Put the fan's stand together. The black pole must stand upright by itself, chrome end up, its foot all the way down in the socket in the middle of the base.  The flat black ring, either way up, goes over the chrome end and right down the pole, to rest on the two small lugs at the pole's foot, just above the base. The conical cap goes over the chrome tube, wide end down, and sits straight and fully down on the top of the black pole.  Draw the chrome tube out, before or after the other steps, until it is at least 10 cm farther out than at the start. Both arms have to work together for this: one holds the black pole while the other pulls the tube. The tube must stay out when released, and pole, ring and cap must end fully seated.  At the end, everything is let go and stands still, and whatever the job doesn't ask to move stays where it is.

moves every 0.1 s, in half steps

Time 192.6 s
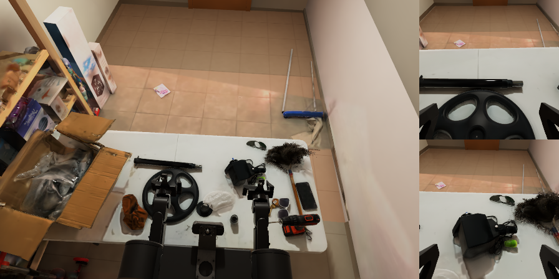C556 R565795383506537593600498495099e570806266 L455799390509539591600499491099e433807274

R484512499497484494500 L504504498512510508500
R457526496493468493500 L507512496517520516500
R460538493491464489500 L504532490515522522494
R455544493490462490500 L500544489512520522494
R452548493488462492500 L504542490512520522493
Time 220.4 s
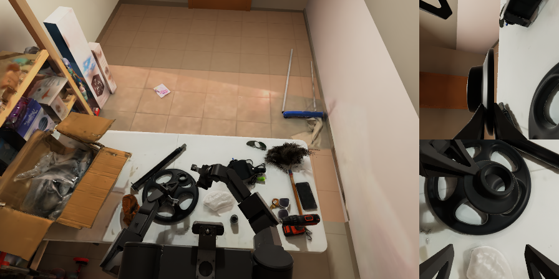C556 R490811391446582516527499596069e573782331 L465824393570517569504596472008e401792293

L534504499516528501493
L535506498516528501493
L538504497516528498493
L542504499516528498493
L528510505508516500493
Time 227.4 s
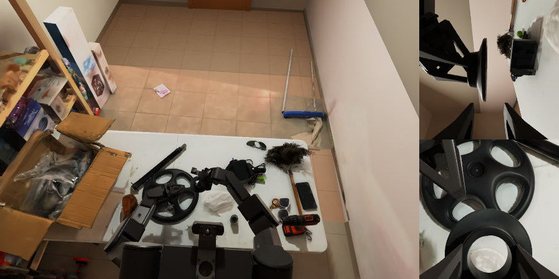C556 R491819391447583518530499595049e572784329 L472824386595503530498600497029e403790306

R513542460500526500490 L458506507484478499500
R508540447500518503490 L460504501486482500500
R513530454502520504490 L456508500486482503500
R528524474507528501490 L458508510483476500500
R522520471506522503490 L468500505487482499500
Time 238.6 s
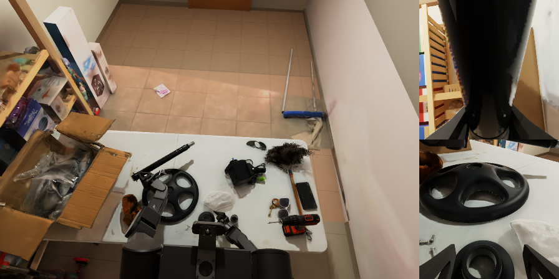C556 R506850355430529566568499573066e587801273 L405833411419501558493599489036e421792321

L507472513513502493490
L500472514510500495490
L498474514508498497490
L498472514508498497490
L498472514508498497490
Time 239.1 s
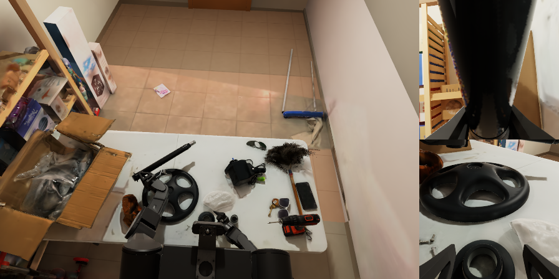C556 R506850355430529566568499573066e587801273 L406833411419501559495599491036e421792320

L498474514508500497490
L497482511507500498490
L497488509
L500496506
hold
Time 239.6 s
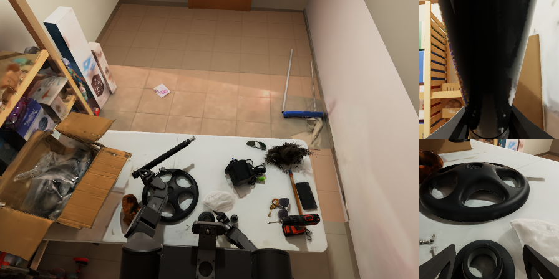C556 R506850355430529566568499573066e587801273 L405829413419500559496600495036e421792321

L500504497
L500504497
L500504497
L500504497
L500504497
L500504497
L500504497
L500504497
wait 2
L513498495508504488490
L527494492519510477490
L541488489523514470490
L548486490522516468490
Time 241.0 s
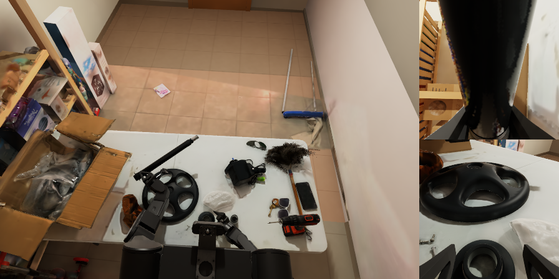C556 R506850355430529566568499573066e587801273 L409831411423506564511599504036e420794316

L552482489522518465490
L552484486520516464490
L550484482519516466490
L550486482516516466490
L553484481519518466490
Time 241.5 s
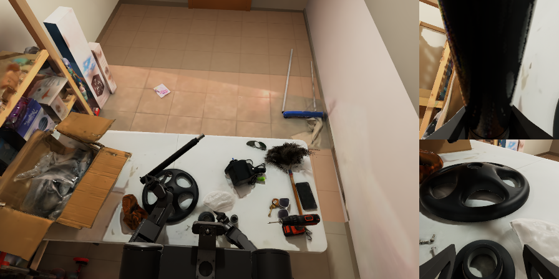C556 R506850355430529566568499573066e587801273 L419831406436519575541590513036e419799305

L553482481519518466490
L550484482517516464490
L553484481517516464490
L553482481519516466490
L557484480517518464490
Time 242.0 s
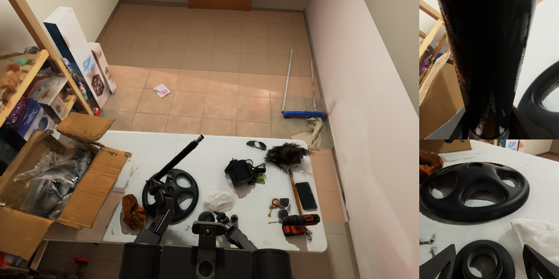C556 R506850355430529566568499573066e587801273 L429831401454526585568572516036e419801294

L556486479517518464490
L555484477516516466490
L556486479516516466490
L557484480517518464490
L552488480515518464490
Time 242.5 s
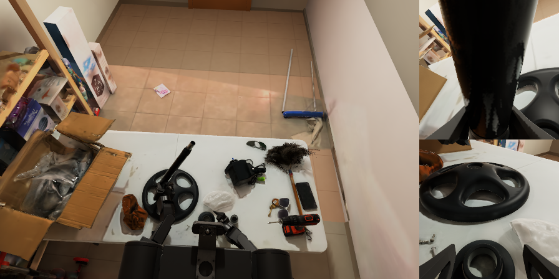C556 R506850355430529566568499573066e587801273 L440831396474526593588546512036e420803285

L546490480513518466490
L536494485510518466490
L532498489508520466490
L517502494508522471490
L506500497505520477490
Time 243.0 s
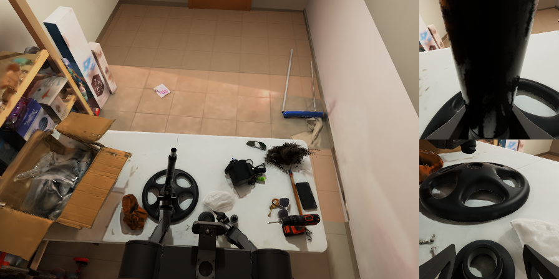C556 R506850355430529566568499573066e587801273 L448834393498526597599516497036e418803280

L493504499501514484490
L496508499502512486490
L503514497501514484490
L498520496498514484490
L491514497500512489490
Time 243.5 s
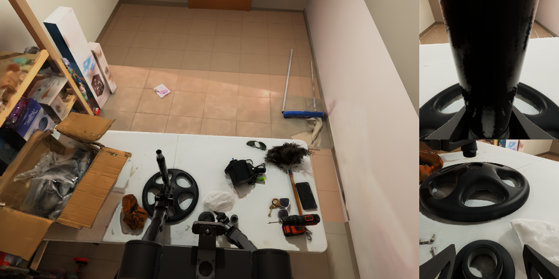C556 R506850355430529566568499573066e587801273 L448837393513524596599501487036e413801279

L490508499500506497490
L496502502
L504496501
L504494501
L504494501
L504494501
L503494503
L501496501
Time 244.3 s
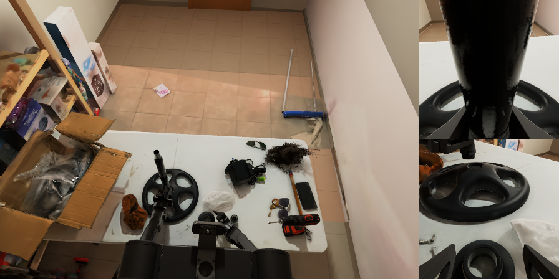C556 R506850355430529566568499573066e587801273 L447838392514525596599501485036e412800280

L501496501
L501496501
L501496501
L501496501
L501496501
L504496501
L503496503
L501496501
L503498500
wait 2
R492474509500496500500 L504508507492500500490
R481446518500492500500 L506516514484500502490
R474418530504492504500 L506516522484500502490
R470406540509492505500 L503518517486500500490
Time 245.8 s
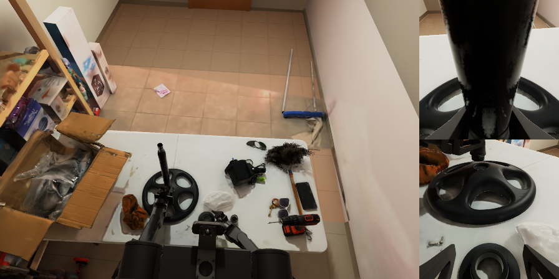C556 R503845355428533561565501576066e588801274 L448838396515533593599501484036e412800283

R473402549509490505500 L500528506486498500490
R473402549509490505500 L497536497484498502490
R477404547510492504500 L498536496489498500490
R476406543507492504500 L497528500
R474406542507492504500 L499528499
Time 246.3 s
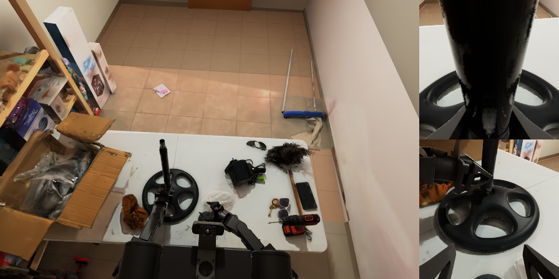C556 R497829361423533555558501581066e588800281 L448842396514538591599501484036e412800285

R473402543509492505500 L500526500
R471400542509492505500 L503524503
R470402540509492505500 L504520507
R464398541509492508500 L506518508
R464398541509490508500 L504518507
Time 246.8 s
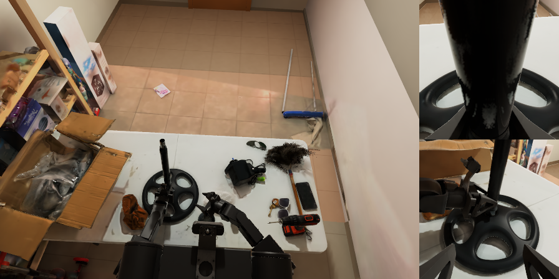C556 R491813367419533549552501586066e587799291 L447844398514539591599501484036e413800287

R469398542507492507500 L504518507
R473400543509492505500 L503518503
R470398538509492508500 L503518500
R470400538507492507500e471490557 L501516499
R470398538507492507500 L501516496501498499490
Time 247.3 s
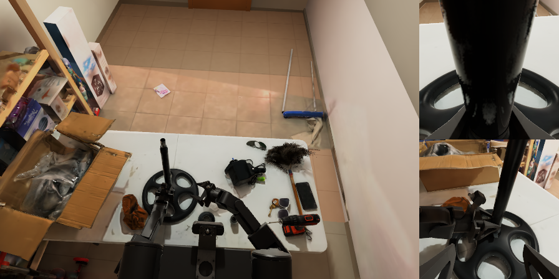C556 R485796373415532542545502589066e583797303 L448845399514538591599501484036e413800288

R470396540507492507500 L501518493507498498490
R473398538509492505500 L501520490510498498490
R473400535509492505500 L501522487508498497490
R471402533507492507500 L500524486506498497490
R471404533507492507500 L498524484506498497490
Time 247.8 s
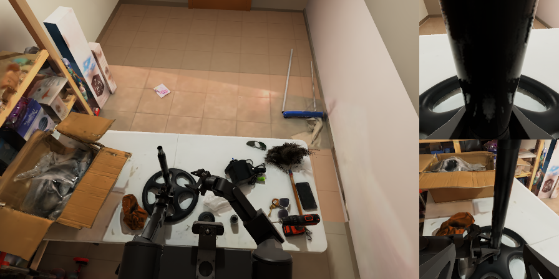C556 R478778379412530536538500593066e578792316 L448845398515527595599501484036e414801287

R473406535506492505500 L497526486
R471410536504492504500 L498526487499498501490
R474412539504492504500 L498526487
R470414538504492504500 L498524487
R467418538503494503500 L500524489
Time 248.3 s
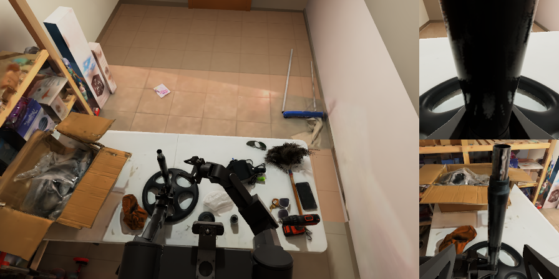C556 R472761384409529530531499595066e572784330 L448845398515525596599501484036e415801287

R464426535502494504500 L500522489
R474444525502496504500 L500522489
R474464522 L498518490
R469474518 L496512493
R462472517 L497510494
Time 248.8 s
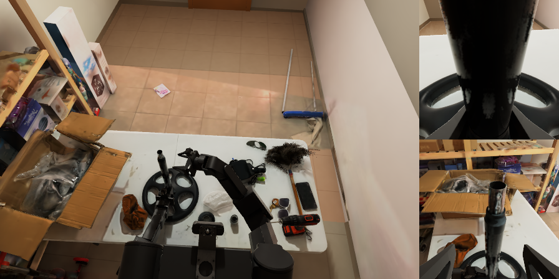C556 R465753388408527527528500596066e566779337 L448847397515526596599501485036e415801286

R466470515 L498508496
R475476515 L500504497
R478480512 L500504497
R478482509e494474524
R476480508e495470526
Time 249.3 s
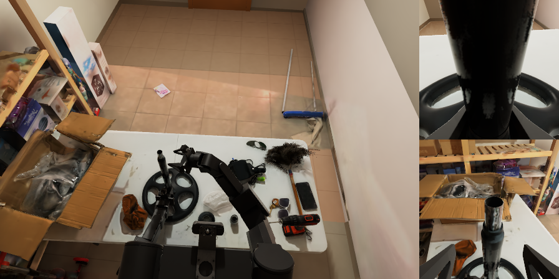C556 R461751390408526528529500596066e562776340 L448847397515526596599501485036e416801286

R480482506
R483482509501498501500
R487486507
R489484503
R490482502
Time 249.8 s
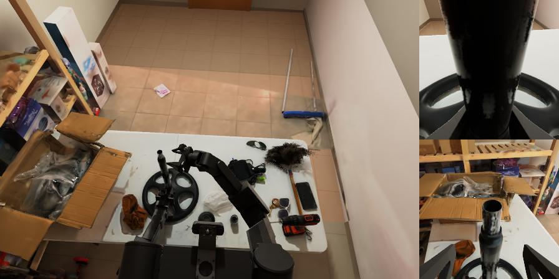C556 R460751392408527528529500596066e562774341 L448847397515526596599501485036e416801286

R490482502
R490482502
R492482500
R493486499
R496494499
hold
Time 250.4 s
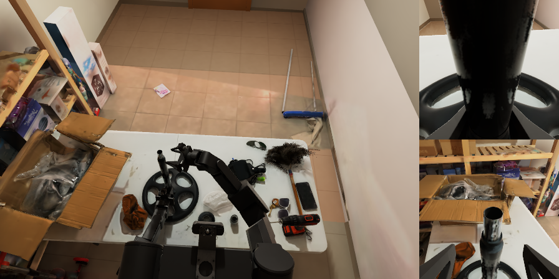C556 R458749392408526528528499596066e560773342 L448847397515526596599501485036e416801286

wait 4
R479504508
R462508514
R457512517
R476512511e493480516
R486514515e502478516
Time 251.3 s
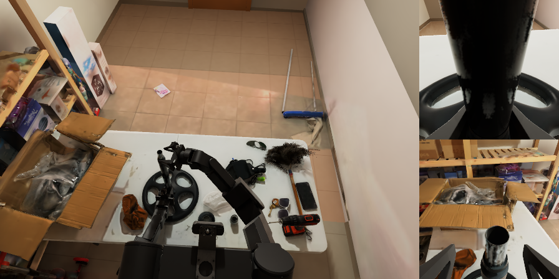C556 R450749393407525526527500596066e556770345 L448847397515525596599501485036e416801286

R486512512
R489514517
R490514513
R486506506e499480513
R486504506e502476516
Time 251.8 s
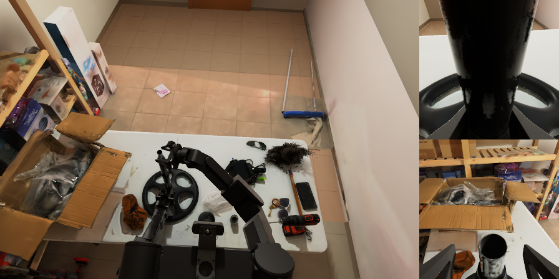C556 R446751395407525526527500596066e554767347 L448847397515525596599501485036e416801286

R490506507
R493510513
R499510510
R497504503
hold
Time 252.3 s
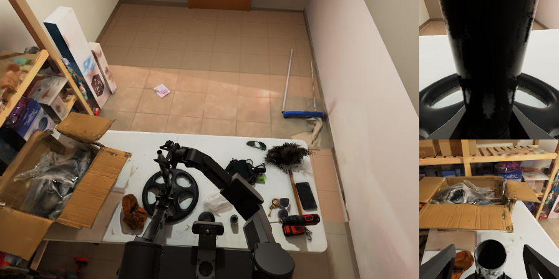C556 R445752397407526527528500596066e554765349 L448847397515525596599501485036e416801286

hold
hold
R501500501501500499460
R501500501501500499460
R501500501500500500460
R501502501500500500469
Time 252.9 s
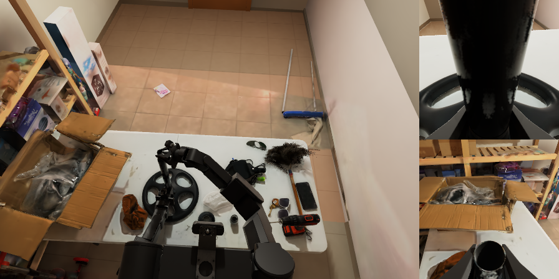C556 R445752397407526527528499596024e554765349 L448847397515525596599501485036e416801286

R501502501500500500477
R501502501500500500477
R501502501500500500477
R501476501
R501452501
R500426500
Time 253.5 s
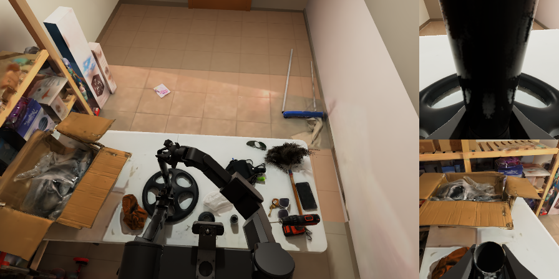C556 R445752397408530526527500596024e554764349 L448847397515525596599501485036e416801286

R499408499503500506490
R497392497506500508490e501444528
R497380494509498511490e505440530
R498384487510496507490
R501394487507496507490
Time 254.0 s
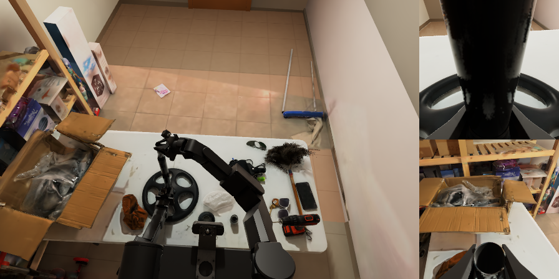C556 R445737399409532527529501596024e553753355 L448847397515525596599501485036e416801286

R498390487507496510490
R498382487509496511490
R497408486509496511490e503452517
R498434484507498510490e506468511
R501462484507498504490
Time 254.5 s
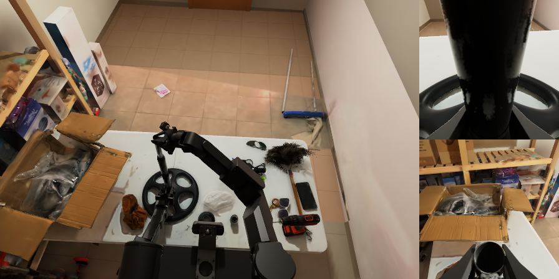C556 R445725399409530528529501596024e553745358 L448846397514525596599501485036e416801286

R501470484506496505490
R502470486506496505490
R501472487506496505490
R501472487504498504490
R501478493
R501482496
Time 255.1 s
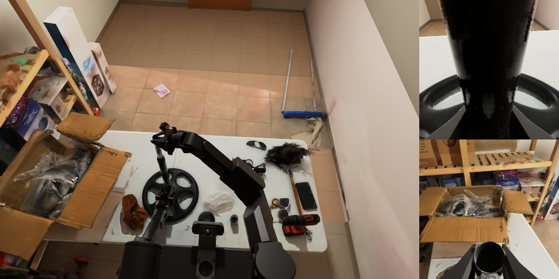C556 R445723397408528528529500596024e553745358 L448846397514525596599501485036e416801286

R503488500
R503492500
R501494501
R501496501
hold
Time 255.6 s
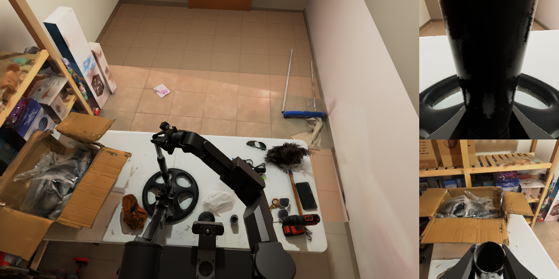C556 R445722397408528527528500596024e553745358 L448847397514525596599501485036e416801286

hold
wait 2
R500500500500500500527
R500500500500500500527
R500502500500500500524
R496528502496500496506
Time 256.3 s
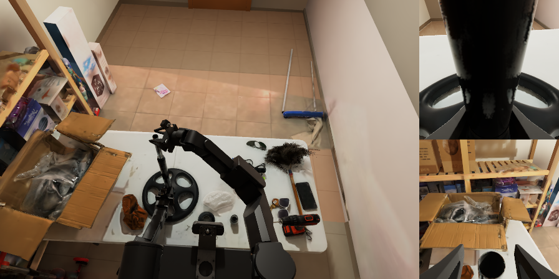C556 R445717397407524528528498596049e553743358 L448847397514526596599501485036e416801286

R496536502494500495500
R499528504
R497524503
R527520492497500497517 L499502501
R558514486499500499517 L499504501
